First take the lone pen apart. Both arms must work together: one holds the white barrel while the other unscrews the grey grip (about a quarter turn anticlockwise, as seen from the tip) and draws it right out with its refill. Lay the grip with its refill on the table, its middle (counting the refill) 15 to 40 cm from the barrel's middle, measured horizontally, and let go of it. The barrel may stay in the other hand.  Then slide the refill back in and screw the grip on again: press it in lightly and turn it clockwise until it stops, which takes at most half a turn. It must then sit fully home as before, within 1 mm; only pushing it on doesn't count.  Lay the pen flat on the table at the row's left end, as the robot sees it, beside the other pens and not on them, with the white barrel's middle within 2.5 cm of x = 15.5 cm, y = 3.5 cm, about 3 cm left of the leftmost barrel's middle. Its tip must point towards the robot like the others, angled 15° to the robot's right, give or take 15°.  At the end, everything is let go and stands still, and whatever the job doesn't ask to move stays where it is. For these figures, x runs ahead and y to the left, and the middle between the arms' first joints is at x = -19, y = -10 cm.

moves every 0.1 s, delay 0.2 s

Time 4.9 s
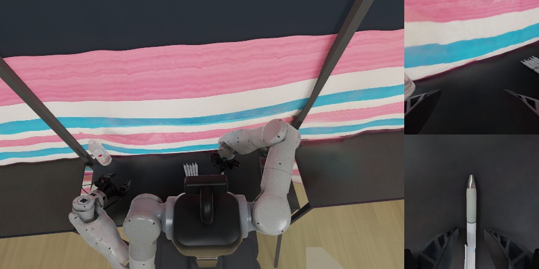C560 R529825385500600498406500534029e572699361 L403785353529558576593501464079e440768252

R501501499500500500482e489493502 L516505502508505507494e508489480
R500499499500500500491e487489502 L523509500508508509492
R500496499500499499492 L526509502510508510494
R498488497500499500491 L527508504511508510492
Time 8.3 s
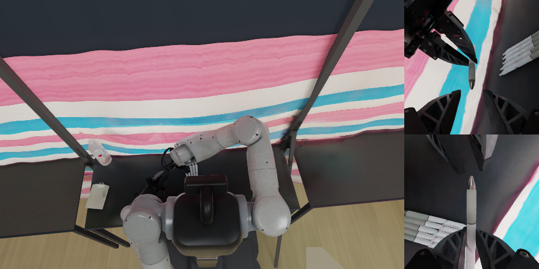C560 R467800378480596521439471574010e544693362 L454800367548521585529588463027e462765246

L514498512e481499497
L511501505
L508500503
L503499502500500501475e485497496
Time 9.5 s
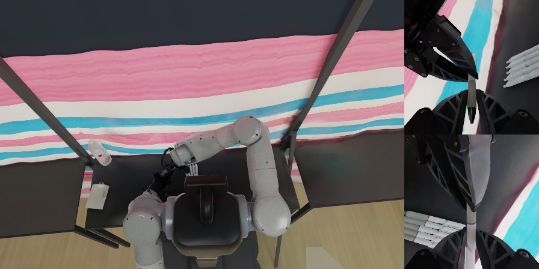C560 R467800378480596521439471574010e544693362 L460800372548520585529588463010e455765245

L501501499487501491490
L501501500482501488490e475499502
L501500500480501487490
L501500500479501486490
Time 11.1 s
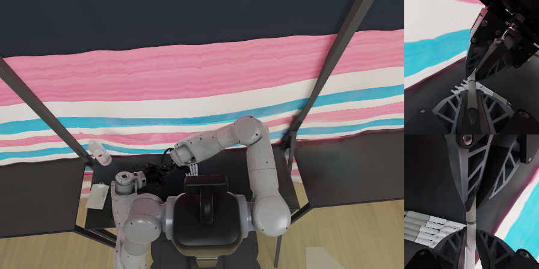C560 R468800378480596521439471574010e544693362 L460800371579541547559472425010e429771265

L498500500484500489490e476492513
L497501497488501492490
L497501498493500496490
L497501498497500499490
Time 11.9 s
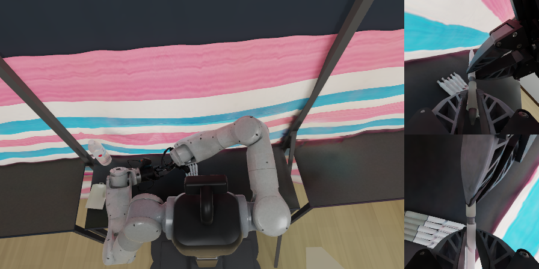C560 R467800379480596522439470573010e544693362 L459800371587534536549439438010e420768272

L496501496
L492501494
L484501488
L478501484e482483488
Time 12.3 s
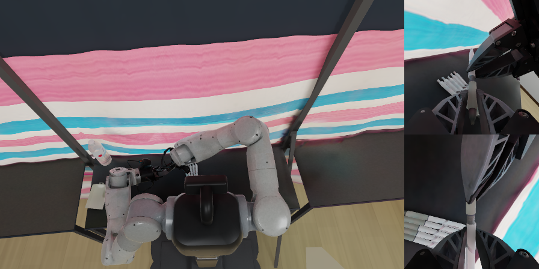C560 R467800378480596521439471573010e544693362 L458800370587534535549439438010e418767271

L474501482e479479486
L473501481
L474506482504499503490
L475511484508499506490
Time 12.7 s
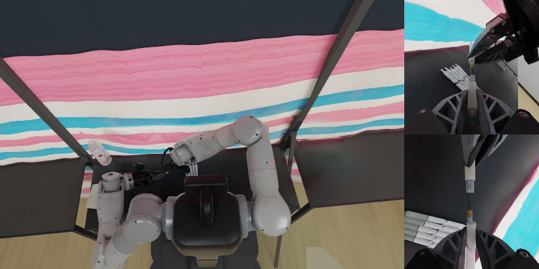C560 R467800378480596521439470573010e544693362 L450800363587534535549439438010e413762266

L478522485513499510490e496486480
L480528488519498514490e501488478
L482533485520498516490
L483534486522498516490
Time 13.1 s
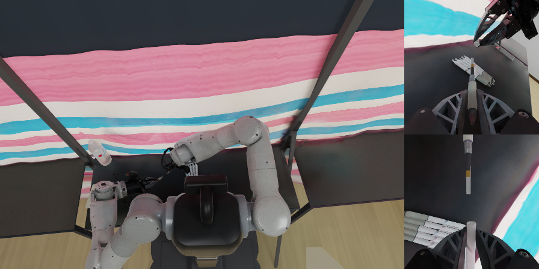C560 R467800378480596521439470573010e544693362 L441807356583538542556457429010e413757259

L485531489519498513490
L487529491515498511491
L491521496509498507490
L496514498504499502490
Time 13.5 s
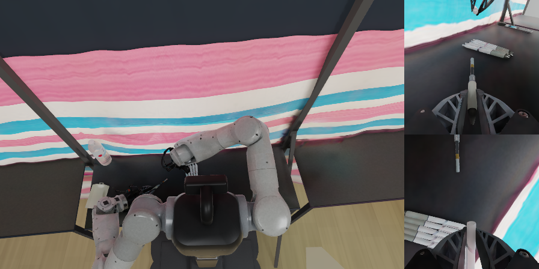C560 R467800378480596521439470573010e544693362 L435820351573542554563492422010e418757252

L498506502
L499502503
L499501502500499500522
L499502501500499501522
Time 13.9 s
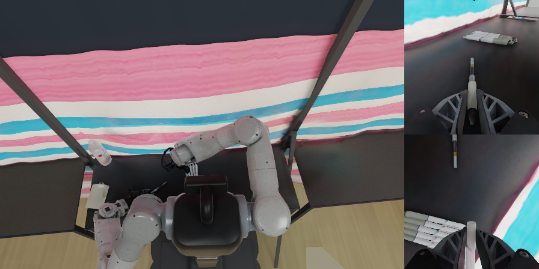C560 R467800378480596521439471573010e544693362 L434825350570542557563500422010e421759251

L499501502500499500517
hold
hold
hold
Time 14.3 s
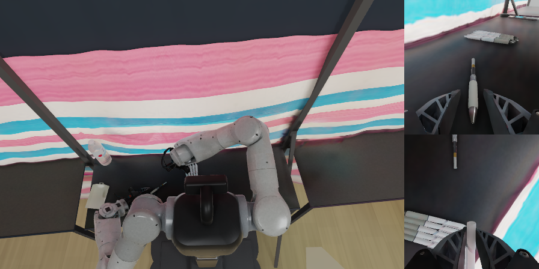C560 R467800378480596521439471573010e544693362 L433826350570542558564500423031e421759251

L499497500
L498494499
L497488499
L496484498
L496486499
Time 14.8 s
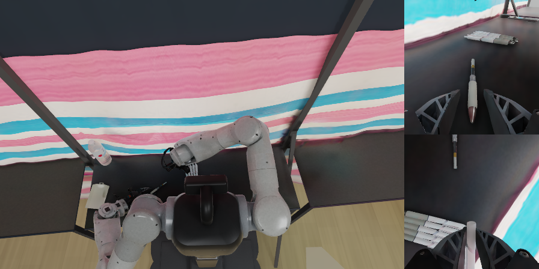C560 R467800378480596521439471573010e544693362 L433825349570542558564499423031e421758251

L496490499
L498494500
L499496501
L499497501
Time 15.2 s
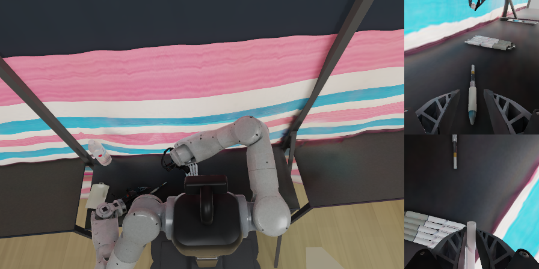C560 R467800378480596521439471573010e544693362 L432821349570542558564500423031e420756249

L499498501
L499498501
L499498501
hold
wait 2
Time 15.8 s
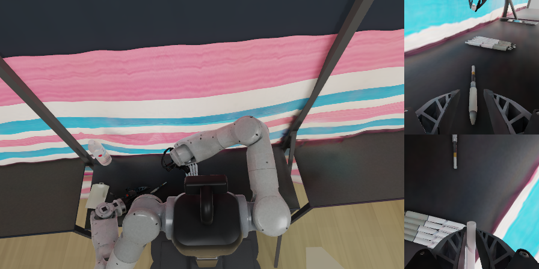C560 R467800378480596521439471573010e544693362 L432820349570542558564500423031e420756249

hold
L501503500
L502506500
L504512501
L504514502
L504511502
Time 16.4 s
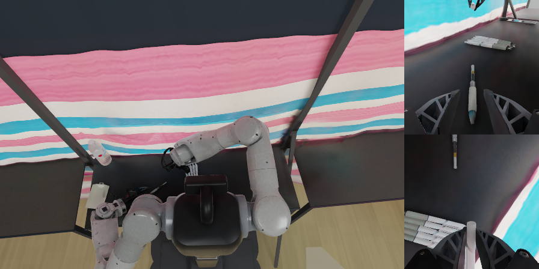C560 R467800378480596521439471573010e544693362 L432821349570542558564500423031e420757249

L502508502
L501504501
L500502501
hold
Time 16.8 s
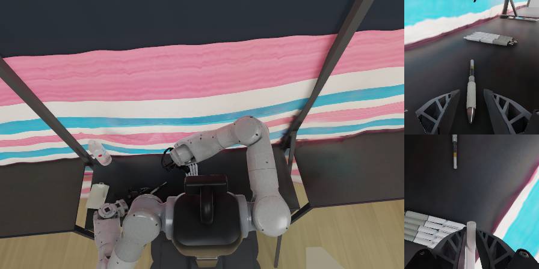C560 R467800378480596521439471573010e544693362 L433825349570542558564500423031e421758251

hold
L500502500500500501485
L500502500500500501485
L501501500500500500475
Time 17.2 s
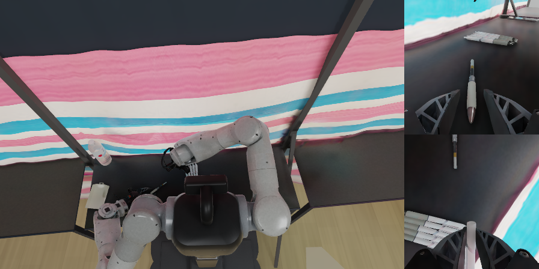C560 R467800378480596521439471573010e544693362 L433825349570542558564500423028e421758251

L501501500500500500482
L500501500500500500490
L500500500500500500491
L500500500500500500491
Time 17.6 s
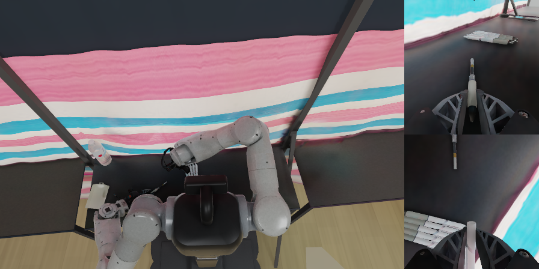C560 R467800378480596521439471573010e544693362 L433825349570542558564500423010e421758251

L500497500
L500493500499500500491
L503484502495500497491
L505478504492500494491
L508472508488501491491
L511470510484502488491
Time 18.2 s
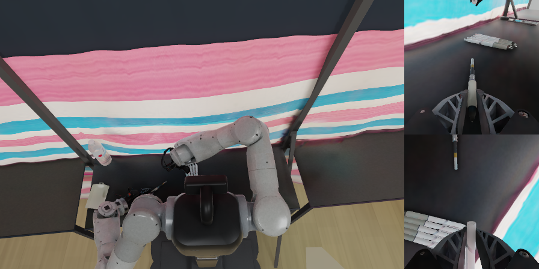C560 R467800378480596521439471573010e544693362 L434821350571543556564494424010e420757251

L514467514482502486491
L515467514481502485491
L516470514483502487491
L515474514485502489491e481494522
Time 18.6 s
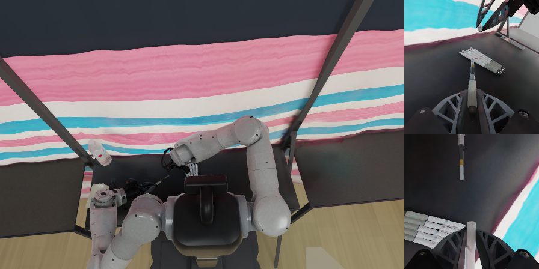C560 R467800378480596521439471573010e544693362 L439810354580540545559463429010e413756255

L514481511489502491491e484494518
L511489509492501495491
L508495506496500497491
L506497505
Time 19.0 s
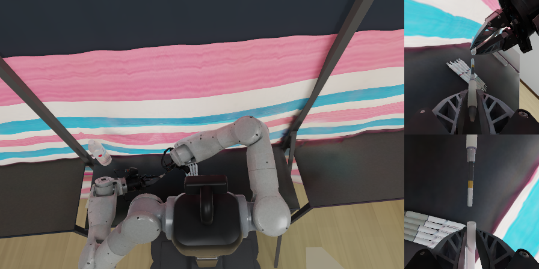C560 R467800378480596521439471573010e544693362 L444800359587535536550441437010e407754263

L503499502
L502499501e496496501
Le496496501
hold
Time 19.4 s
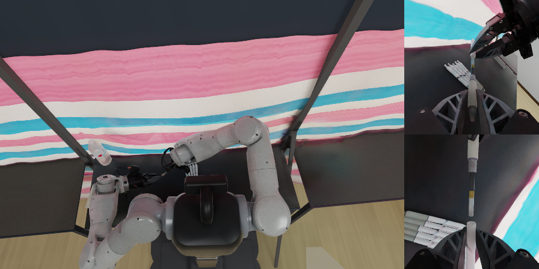C560 R467800378480596521439471573010e544693362 L446800361587534536549439438010e406755264

hold
L500500501500503500491
L500500503500505500491
L500500505500503500491
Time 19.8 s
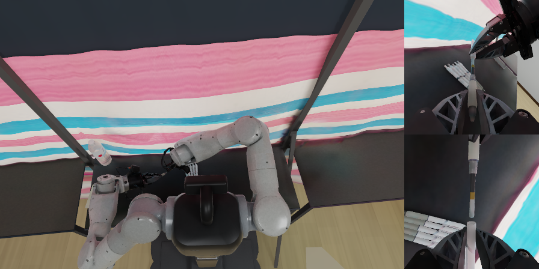C560 R467800378480596521439471573010e544693362 L446800361588534535548438438010e405754265

L502500504
L503500503e494495504
L502500503e493494504
L502501501
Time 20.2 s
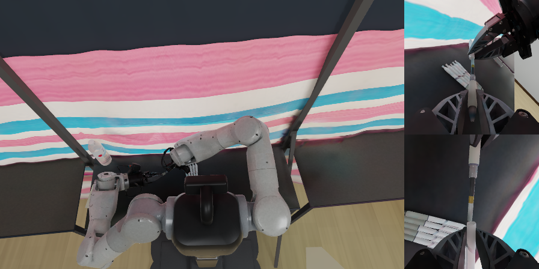C560 R467800378480596521439471573010e544693362 L447799362589533532546438436010e404754268

L503501501
L502499502
L501499501
hold
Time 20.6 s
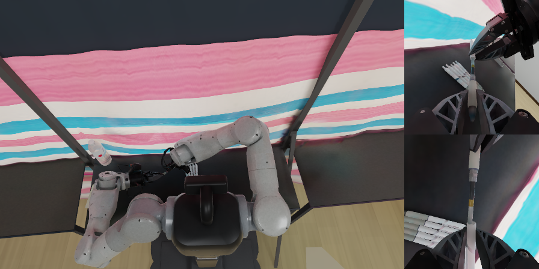C560 R467800378480596521439471573010e544693362 L448800363589534532546438436010e402753269

hold
L503499503
L506499504
L512499508
L517500511
L519499512
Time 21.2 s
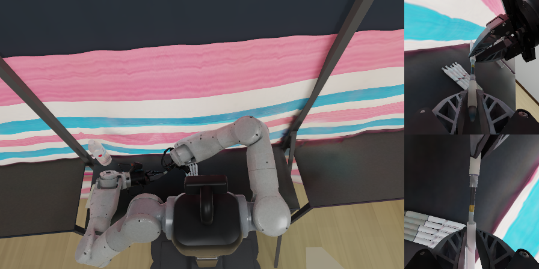C560 R467800378480596521439471574010e544693362 L449800364589534532546438436010e403754270

L519499513
L516499512
L513499510501501501490
L509499506506500504490
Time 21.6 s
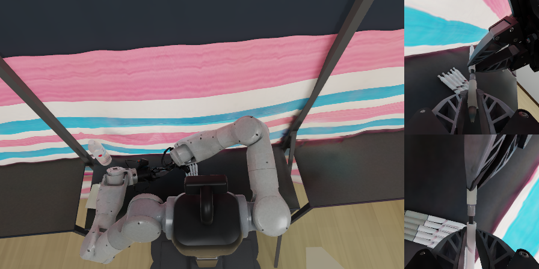C560 R467800379480596522439471574010e544693362 L457800369589534532546438437010e405757273

L505499504510500506490
L502499501516500510490
L501499500521500513490
L500499500522500514490
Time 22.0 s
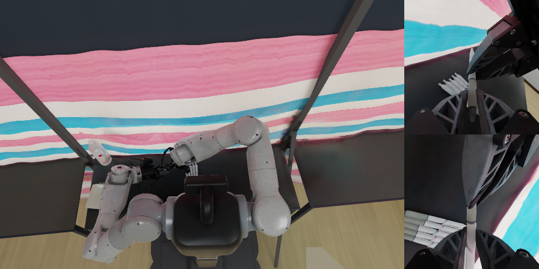C560 R467800379480596522439471574010e544693362 L460800372586537535550449430010e406758272

L500499499522500515490
L501499499523500515490
L501499499523500515490
L501499499523500515491
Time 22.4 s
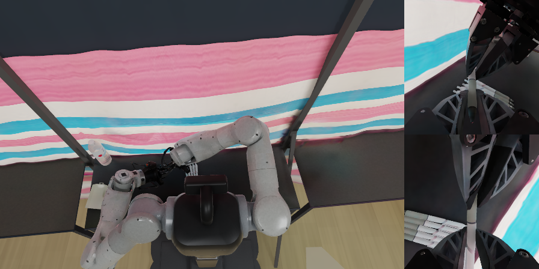C560 R467800379480596522439470574010e544693362 L460800372577543548558486420010e408756264

L501499499523501514491
L501499498522501514491
L501499498522500514491e517501479
L502499498522500514491e520503480
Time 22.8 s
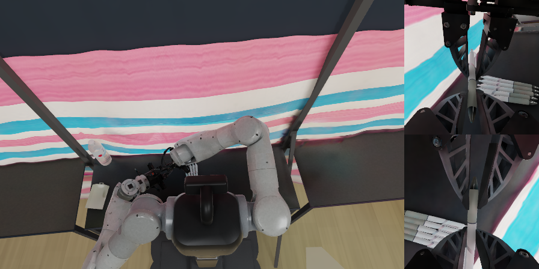C560 R467800379480596522439470574010e544693362 L459800373567541562556528422010e411754256

L502499499522500514491
L502499498519500512491
L502499498517500510491
L502499498515501509491
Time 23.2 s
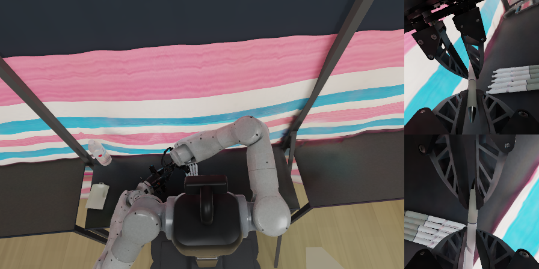C560 R467800379480596521439471574010e544693362 L459800373558534574545563436010e418755249

L502500499513501508491
L502500499513500508491
L502500499513500508491
L502500499513501507491
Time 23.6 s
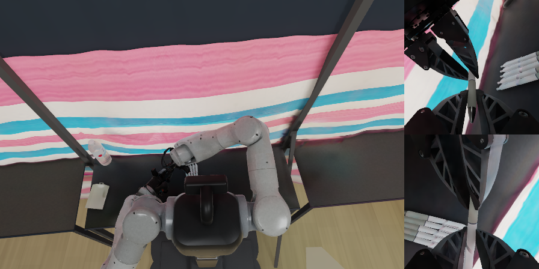C560 R467800378480596521439471574010e544693362 L459799373553526581533581452010e423756246

L502500499513501507491
L502500499513500508491
L500500500500500500490
L500500500500500500490
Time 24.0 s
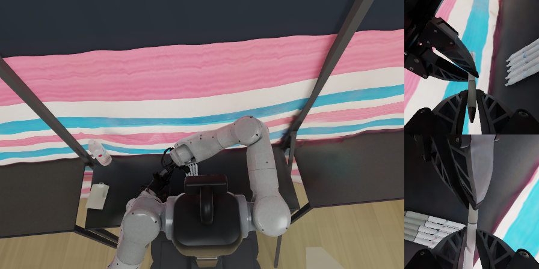C560 R467800378480596521439471573010e544693362 L459799372550517585522592469010e428757245

L499499500504500504490
hold
L500500500500500500520
L500500500500500500520
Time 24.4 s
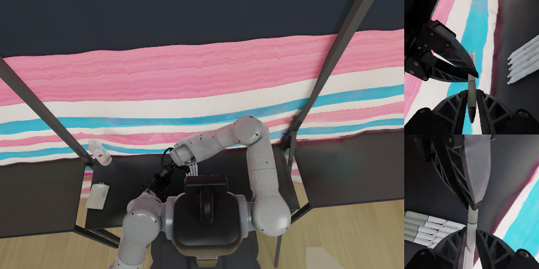C560 R467800378480596521439471573010e544693362 L459799372550516585520594471010e429758244

L498500498500500500520
Re493490497 L495500497500500500507
Re492488496 L488500492500500500509
R500498503 L481501488500500500506
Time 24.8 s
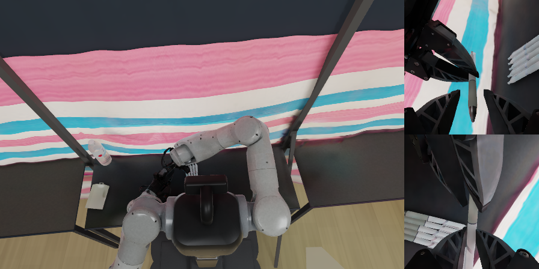C560 R467800378480596521439471574010e544693361 L459799372550516585520594471032e429757244

R500501500500498500491 L473502484496498498500
R501503499499495499491 L467500483494497496500
R502507497498489497491e487489495 L465496485491495493500
R501509497499483496491e483489494 L464495487487492490500
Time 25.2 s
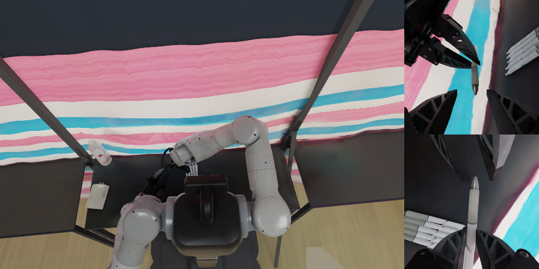C560 R467800378480596520437471572010e542691360 L451798367549516586524592470039e427753241

R501511497499477494491 L465492489484490487500
R501513496498473493491 L465491491482489485500
R501514496499472493491 L465490492482489485500
R501515495498472493491 L465490491482489485500
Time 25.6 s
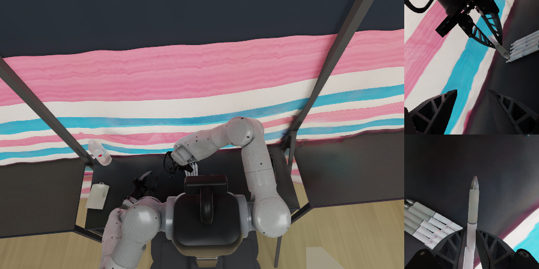C560 R468805376481598512418478552010e537688359 L436795362541524588546578458039e422743236

R501516493498472493491 L470491492484490487500
R502516493498472493491e487513500 L474492493486492489500e501488494
R502516492497472492491e489516501 L482495495491495492500e506498495
R500517492496473493491 L486495498495495496500
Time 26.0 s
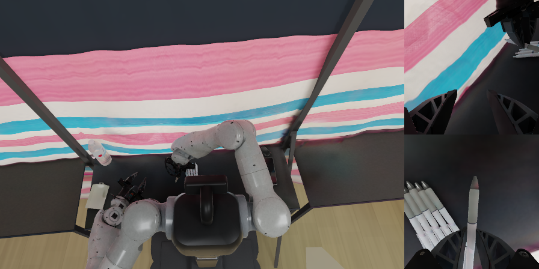C560 R469811374490599503401490508010e529691357 L422791358534538586570551450039e418733233

R500518492497476494491 L493498500497498498500
R501519492497479495491
R500519493497485496491 Le508508498
R500520495498491497491e495520501 Le510510497
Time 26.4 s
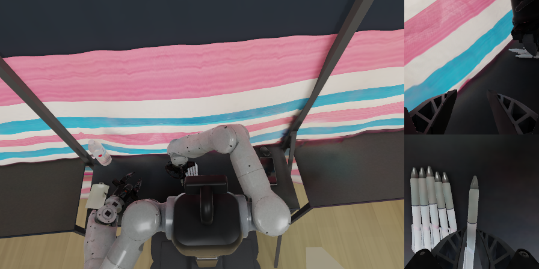C560 R469817372498600498403497476010e525697357 L419790358532540586574546451039e419732232

R500516495499496499491e499517502 L498499501
R500513494
R500507497
R501504498
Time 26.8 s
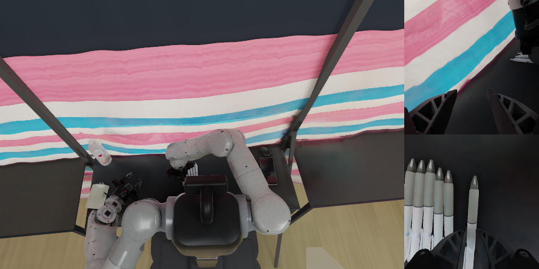C560 R469824371501600498406500465010e523703357 L419790358532540586574546451039e421734232

R501501498499499500514 Le509508498
R501501499499499500513 Le509508498
R502500499499500499510
hold
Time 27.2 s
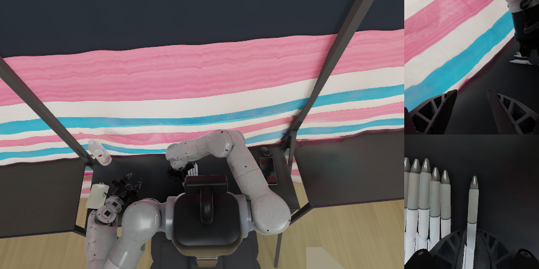C560 R469825371501600497406500465016e523705357 L419790357532540586574545451039e422735232

hold
hold
R500496500
R500492500
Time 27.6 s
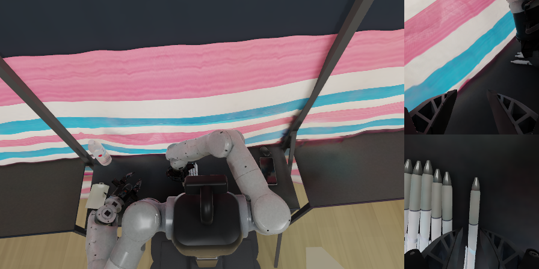C560 R470825370501600497406500465022e523704357 L419790358532540586574546451039e423736232

R502480499500500500513
R504470500500500500513
R507463503500500500508
R509461504e521472502
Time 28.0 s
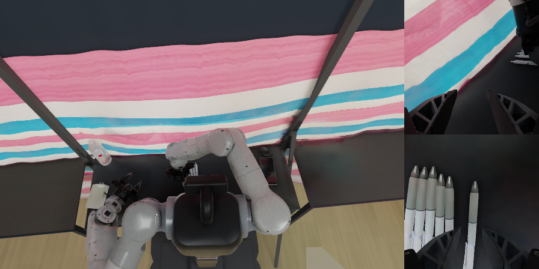C560 R470820370502600496406500465031e524700357 L419790358532540586574546451039e423736232

R508468504e520480502
R506477503
R504488501
R501495500
